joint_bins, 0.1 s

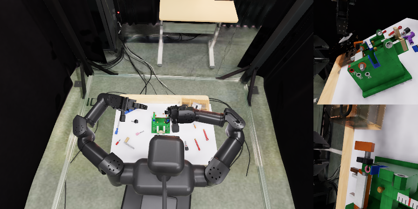R joints -84 -41 96 -116 47 -14 71, 476 -61 181, 59 7 -80, -15 99 -2, 16. L joints -70 53 -75 -80 -73 -59 28, 482 128 185, 5 -89 -45, 44 43 -79, 15. Camera -88 36 1337, 46 1 -89, 3 -100 1

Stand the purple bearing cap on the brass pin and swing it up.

122 120 139 121 144 125 113 38 128 128 128 128 128 128 128 35
